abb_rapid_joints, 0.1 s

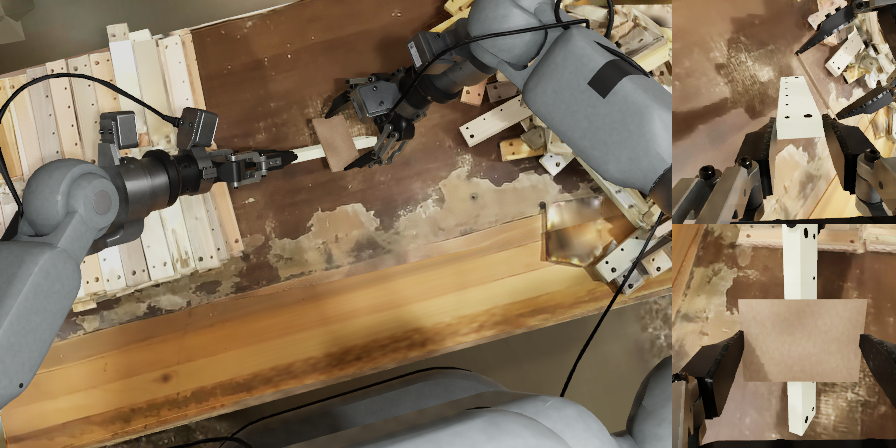R joints -33 54 -18 70 4 1 -67, 422 -78 94, -8 68 -73, 99 10 -1, 75. L joints 37 -51 25 -82 -76 41 18, 416 0 118, 8 -79 -61, -40 -59 71, 30. Camera 136 4 1257, 15 -4 -99, -26 -96 0
T_ROB_R: MoveAbsJ [-32.9,53.6,-17.8,69.8,4.4,0.5,-67.3], vmax, fine, tool0;
T_ROB_R: g_MoveTo 75.1;
T_ROB_L: MoveAbsJ [37.2,-51.3,25.2,-82.3,-76.3,41.1,17.8], vmax, fine, tool0;
T_ROB_L: g_MoveTo 30.1;

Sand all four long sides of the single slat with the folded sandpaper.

T_ROB_R: MoveAbsJ [-31.6,53.6,-18.2,68.2,4.4,1.0,-68.1], vmax, fine, tool0;
T_ROB_R: g_MoveTo 34.6;
T_ROB_L: MoveAbsJ [34.9,-49.8,29.2,-82.5,-98.3,41.6,4.1], vmax, fine, tool0;
T_ROB_L: g_MoveTo 0.0;
